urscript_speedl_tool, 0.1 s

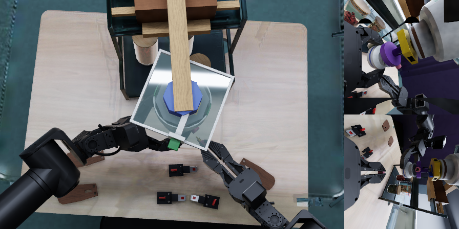R 89 1114 140, -63 29 72, 75 -1 66, 8. L 28 1033 211, 85 35 40, 29 32 -90, 84. Camera 1206, 0 98 20, 100 0 0

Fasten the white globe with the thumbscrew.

speedl(in_tool([0.000, 0.000, 0.000, 0.00, 0.00, 0.00]), a=5) # right
rq_move(255) # right
speedl(in_tool([0.013, -0.004, -0.001, 0.00, 0.00, 0.00]), a=5) # left
rq_move(89) # left
